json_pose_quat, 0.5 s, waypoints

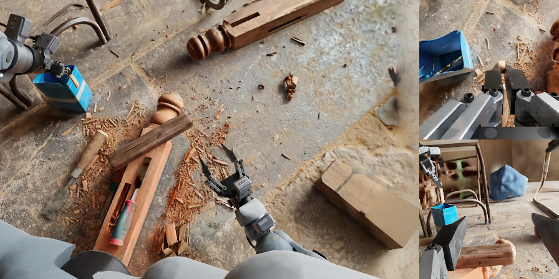R 360 161 292, 65 76 7, 76 -65 -6, 68. L 461 614 305, 38 -8 -92, -6 -100 6, 5. Camera 89 81 1199, 32 10 -94, 30 -95 0
{"right": {"position": [0.360, 0.161, 0.292], "rotation": [0.323, -0.629, -0.266, -0.655], "gripper": 0.068}, "left": {"position": [0.461, 0.614, 0.305], "rotation": [0.035, 0.980, -0.025, 0.197], "gripper": 0.005}}

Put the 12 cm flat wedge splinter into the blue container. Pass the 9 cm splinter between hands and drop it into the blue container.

{"right": {"position": [0.360, 0.161, 0.291], "rotation": [0.323, -0.630, -0.266, -0.655], "gripper": 0.070}, "left": {"position": [0.487, 0.726, 0.286], "rotation": [-0.075, 0.972, 0.057, 0.215], "gripper": 0.000}}
